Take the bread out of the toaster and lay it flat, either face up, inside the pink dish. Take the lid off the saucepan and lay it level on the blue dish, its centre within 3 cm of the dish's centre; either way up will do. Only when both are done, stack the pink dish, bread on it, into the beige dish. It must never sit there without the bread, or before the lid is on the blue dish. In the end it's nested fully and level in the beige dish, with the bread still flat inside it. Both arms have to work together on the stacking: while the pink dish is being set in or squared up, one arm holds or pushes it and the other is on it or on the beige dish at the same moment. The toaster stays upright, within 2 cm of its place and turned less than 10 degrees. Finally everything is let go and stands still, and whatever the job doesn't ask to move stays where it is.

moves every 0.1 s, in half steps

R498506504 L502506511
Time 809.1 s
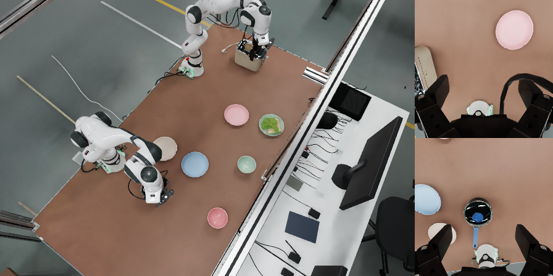C565 R440858335496600501432498427088e354814408 L583844561502600499444501417087e494811632

R494512506500498500500 L504512521
R490528514500494500500 L508524545497500502500
R484540523499492498500 L512536569495500503500
R476550530498488497500 L511544586493500504495
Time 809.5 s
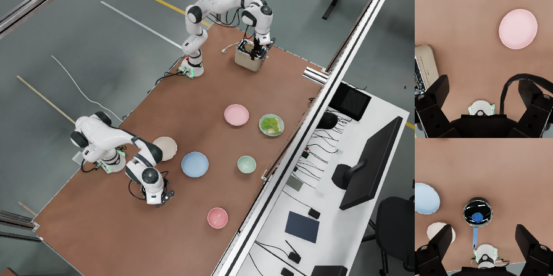C565 R439863336495600502433498426088e353813409 L586847566501600500444501417087e494811634

R469554540498486497500 L503546596491500504495
R461556547498484497500 L495546594488500503493
R461556550497484495500 L491546592488500503500
R460556548497484495500 L489548589488500503495
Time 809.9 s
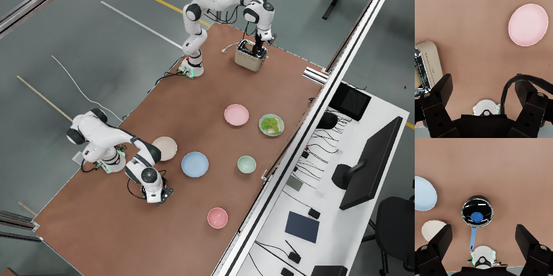C565 R436871340496600503437499422088e347812413 L589853580499600498445498416080e489810639

R460558548495484496500 L490550588486500504500
R460558548495484496500 L493550584486500504495
R460558545495484496500 L494550583486500504500
R460558545495482496500 L494548583488500503495
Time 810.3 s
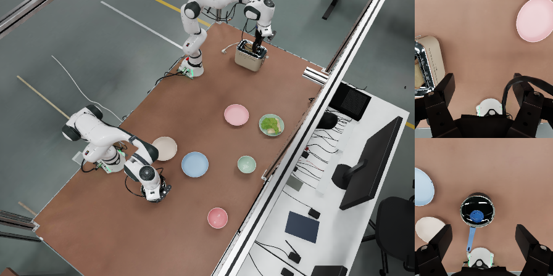C565 R433881345497600503442500418088e341811417 L591860594496600495446494416075e485810644

R461556542495482496500 L495548580488500503500
R461556542495482496500 L495546580487500502500
R461554542493484497500 L497546579487500502500
R463554541493484497500 L497544579485500503500
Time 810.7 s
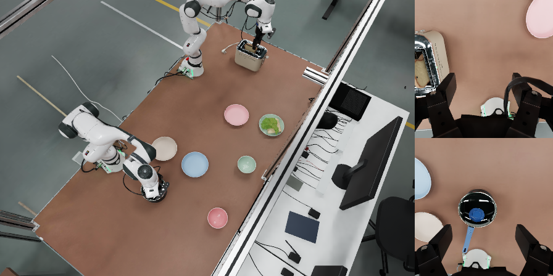C565 R429890350497600503448501414088e336811421 L593867607494600492447490415072e483810647

R463554541492484496500 L495544577485500503500
R461554540492484496500 L497544576487500502494
R461554540492482496500 L499544575487500502494
R461554540495482496500 L501544574487500502492
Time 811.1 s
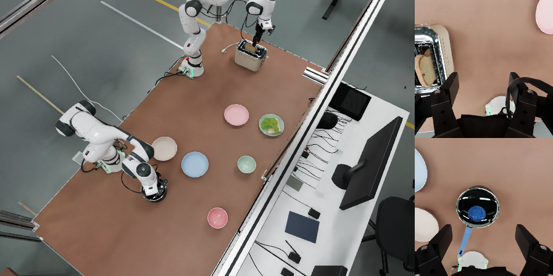C565 R425900355498600503454501411088e331811424 L595874620491599489448486415066e483810649

R463552541495482496500 L501542574487500502500
R463552539495484496500 L502542573487500502495
R466552539494484494500 L505544573487500502500
R466552536494484494500 L507546572487500502495
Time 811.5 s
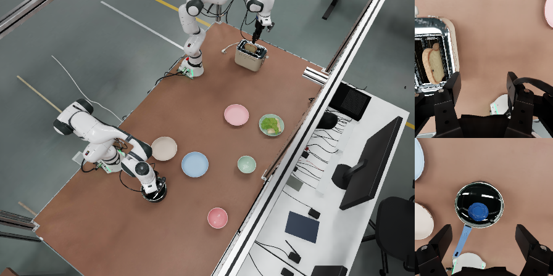C565 R421909360498600503460502409088e328811426 L595880633489598486449482416061e483810650

R466554536492484496500 L512548573487500502500
R469554532492486496500 L514548572487498502500
R470556531494486494500 L517548573489498502500
R474558526494488494500 L519548573489498502500
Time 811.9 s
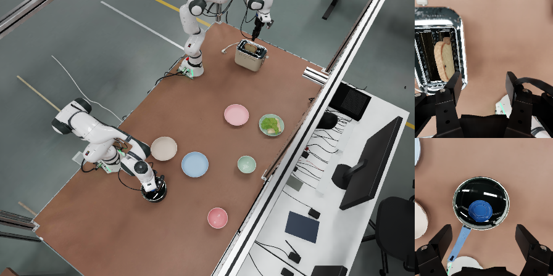C565 R418919364499600502465501407088e325811427 L597886646488598482451478416059e486810651

R478558524495488496500 L519548573489500502500
R480560520495490496500 L521548572489500502493
R485560517495490496500 L523546576489500502493
R489560512495492496500 L524548573489498502492
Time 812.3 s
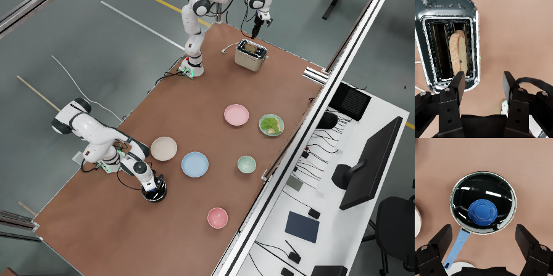C565 R415928367500600501467501405088e325811427 L598894658486596478451474417052e491811651

R493560507496494498500 L525552572491498501500
R497550502497494499500 L524562558491498501500
R500538500497494499500 L520566545494500502500
R502524496 L518554527
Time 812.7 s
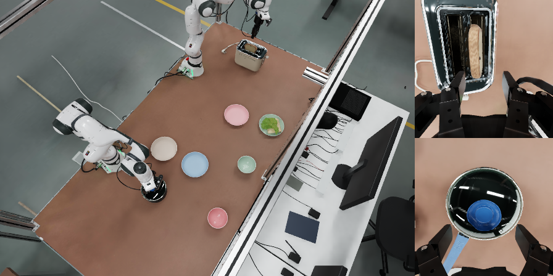C565 R414936368500600501468501405088e327811426 L599903668484596475453471417050e497812650

R502512496 L512550511
R502504496 L509544499
R502502496 L504540495495500496500
L500536493493500497500
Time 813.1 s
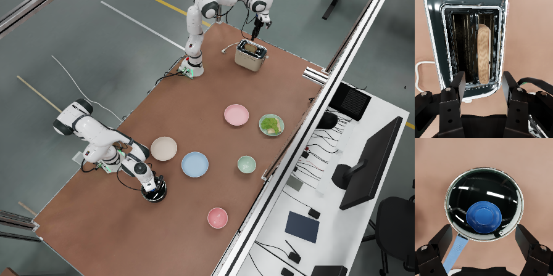C565 R414937368500600501469501405088e328811426 L600910669483596476453471417050e501812649

L498532494493500497500
L497524495493500497500
L499520496495500496500
L498520494494500494500
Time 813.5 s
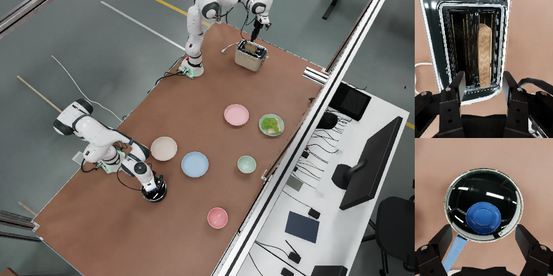C565 R415937368500600500470500405088e328811426 L600913669482595476453470417050e502813649

L499522491494498494500
L498522489495498496500
L497518492495500496500
L500512493495500496500
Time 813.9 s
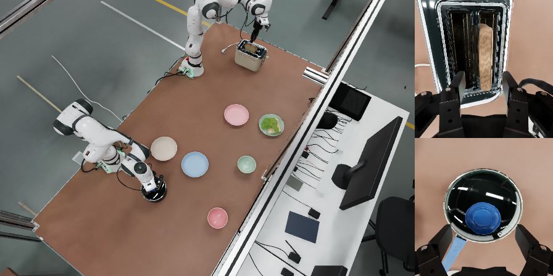C565 R415937368501600500471500404088e328811425 L599915668482595475453470417050e502813649

L502506492495500496500
L503504493495500496500
L503504493495500496500
L503504493495500496500
L503504493495500496500
L503504493495500496500
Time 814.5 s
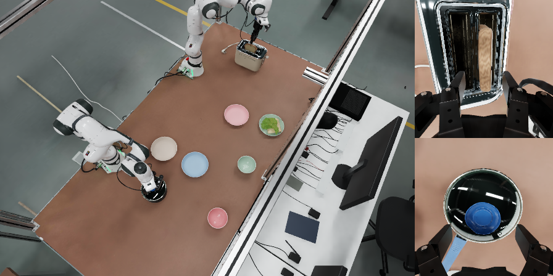C565 R415937368501600500471500404088e328811425 L600916668483595475453470417050e502813649

L501504494
hold
hold
hold
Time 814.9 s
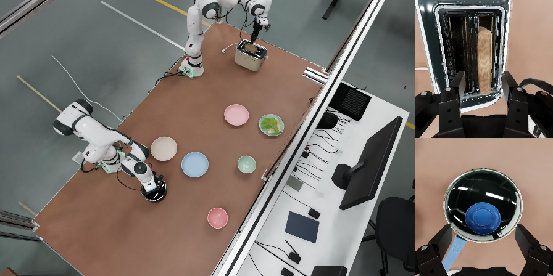C565 R415937368501600500471500404088e328811425 L600916667484595473453469418050e502813649

hold
hold
hold
hold
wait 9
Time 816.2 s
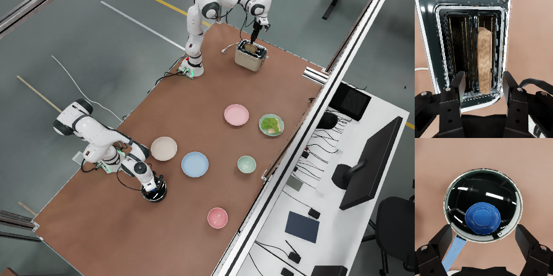C565 R415937368501600500471500404088e328811425 L600916667484595473452469418050e502813649

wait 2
R501508502 L496510498
R500516500 L495518496
R500530500 L495530492
R500540500 L495536489
R500542500 L497534488
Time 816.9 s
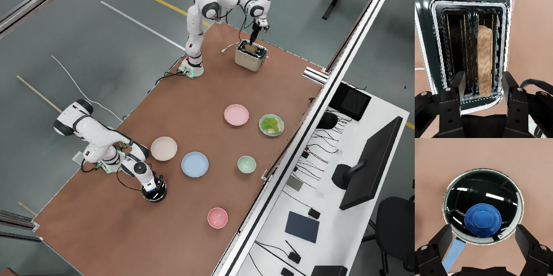C565 R415939368501600499471500404088e329811425 L598919667484595473453469418050e502813649

R500542500 L498532487
R502536499 L501528487
R502532499 L502524489
R502528499 L503522491
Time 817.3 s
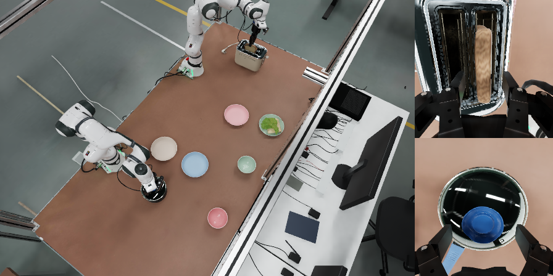C565 R414943368501600499471500404088e332811423 L597923666484595473453469418050e502813649

R502528499 L504522492
R501528502 L504524492
R501528502 L504522492
R501522502 L506518494
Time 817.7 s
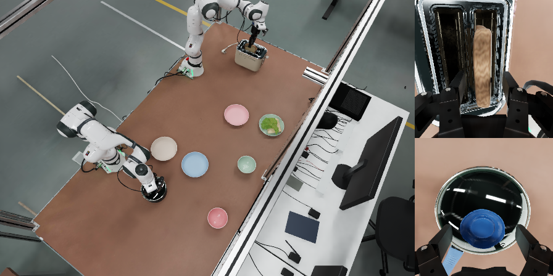C565 R414946368501600499471499404088e334811422 L597925665484595473453469418050e502812649

R501516502 L507514496
R503512501 L508510497
R503508501 L509508499
R503508501 L509508499
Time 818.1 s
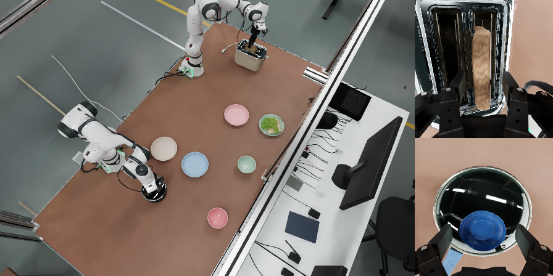C565 R414947368501600499471499404088e335811422 L597926664485595473453469418050e502813649

R500506500 L507508500
R500506500 L506508501
R500506500 L506506501
R501506502 L506506501
R501506502 L506506501
R503506501 L506506501
R503504501 L506506501
R503504501 L506506501
R501504502 L504504502
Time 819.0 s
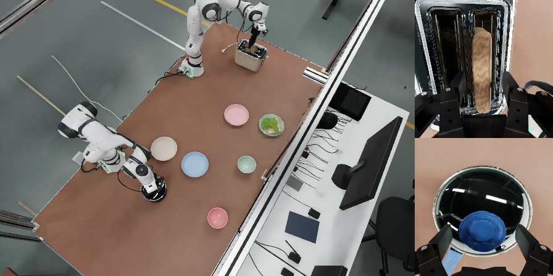C565 R414947368501600499471500404088e335811421 L597927664484595473453469418050e503813649

R501504502 L504502502
L504498502
L504496502
L504494502
L504494502
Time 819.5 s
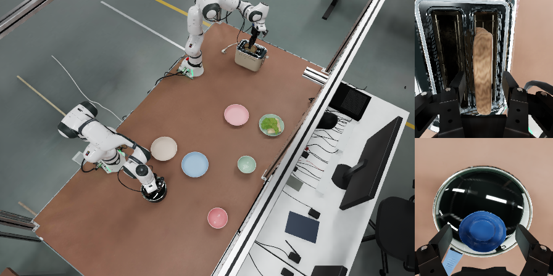C565 R414948368500600499471500404088e335811421 L597927664484595473452469418050e503813648

L504494502
L504496502
hold
hold
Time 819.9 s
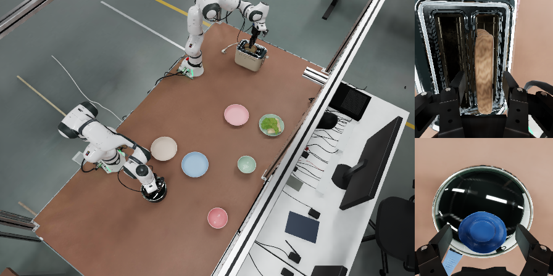C565 R414948368500600499471500404088e335811421 L598927664485595473452469418050e503813648

hold
hold
R503498501500502500460 L497502499500500500460
R503500501500502500460 L497502499500500500460
R503498501500500500460 L497500499500500500460
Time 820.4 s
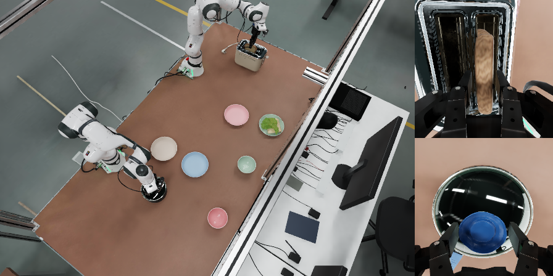C565 R414948368500600500470500404067e335811421 L598927664485595473452469418027e503813648

R503498501500500500460 L497500499500500500466
R500498500500500500460 L498500501500500500479
R500498500500500500460 L498500501500500500481
R500498500500500500460 L498500501500500500481
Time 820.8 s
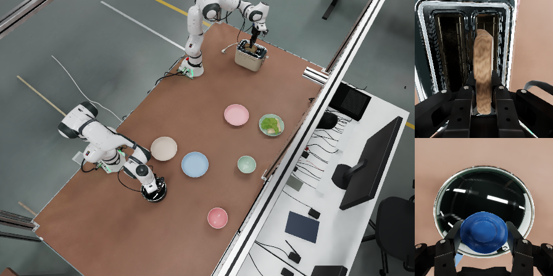C565 R415948368500600500470500404063e335811421 L598927664485595473452469418019e503813648

L498500501500500500481
R500492500 L498488501
R500486500 L498476501
R500466500 L498454501
R500448500 L497432502
R503428501 L494416502
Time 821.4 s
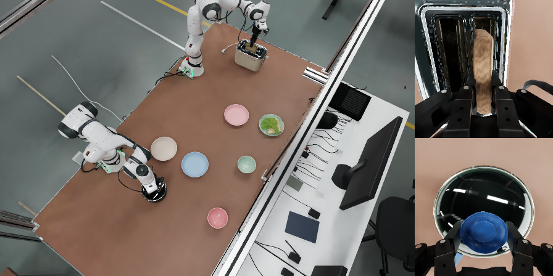C565 R415947368500600500470500404063e335811421 L599923664484595473452468418019e503813649

R504410502 L492406503
R512404511 L487402506
R520404520 L483404507504498502490
R534422533 L478406503507498503490
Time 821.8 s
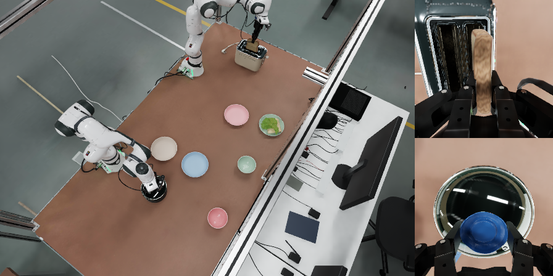C565 R417938368501600500472500404063e330811424 L600910663486594470451467419019e499812650

R545438543 L476406496510500501490
R552458547 L470424472514504496490
R555472548499506503490 L464442449515510490490
R557480546499506503490 L457468428516512487490
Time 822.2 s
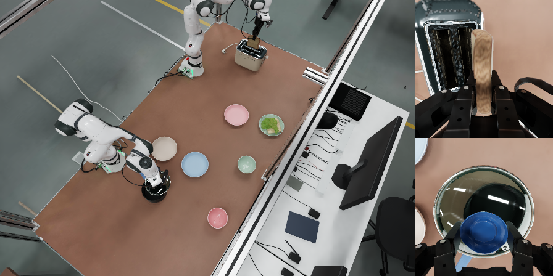C565 R424933375502600500473500404063e330811425 L600899658487595473447471420019e493811651

R559488543501506504490 L450492416516514485490
R562492540501506504490 L447508415517514482490
R567494540499506506490 L447516415517514479490
R568496539499506506490 L446516418516514477490
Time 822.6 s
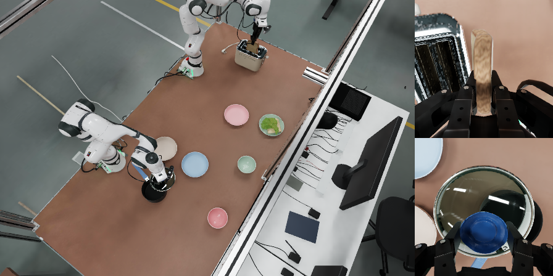C565 R432933381502600500472500404063e334811424 L596899644492597479439479424019e483810652

R571496539501506504490 L449516419516514477490
R571498539499506503490 L450516420515516476490
R571498539499506503490 L451516422515516476490
R571500539499506503490 L452518424517514475490
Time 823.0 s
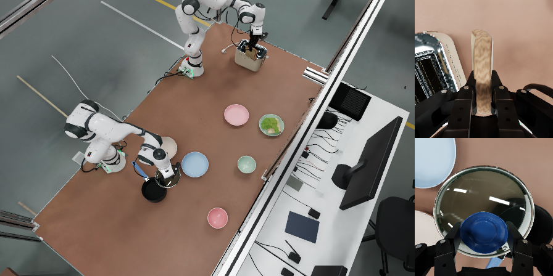C565 R440934388501600500472500404063e340811422 L592901630499599484430488429019e475811653

R572500541 L455520424517514475490
R574500540 L456522426517514475490
R574502540 L458522425517514475490
R575504542 L459524426515514476490
